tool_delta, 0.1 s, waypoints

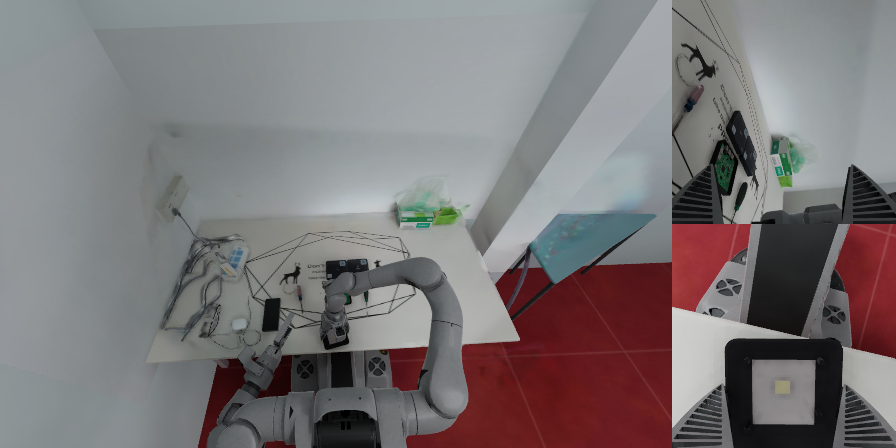R -34 1218 429, -3 100 -6, -96 -5 -27, 106. L -199 1045 412, 39 12 91, 20 -98 5, 119. Camera 1258, -2 75 66, 100 2 0

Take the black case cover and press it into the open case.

R488519440457516529484 L477504501484480513500
